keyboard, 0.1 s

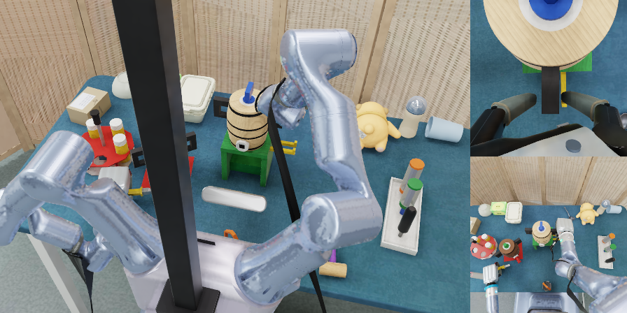R 117 800 919, -24 97 6, 26 1 96, 26, tips 3 75 131, 5 124 138, -7 87 84, -25 86 81, -44 91 80. L -295 1010 825, 17 94 30, -13 -28 95, 17, tips 0 72 135, 1 115 142, 11 83 87, 29 84 82, 48 90 80. Camera 1050, 0 72 69, 100 0 0

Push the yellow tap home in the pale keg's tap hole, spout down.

R> z7 L> r1 s2 k3 q2 l2 x12
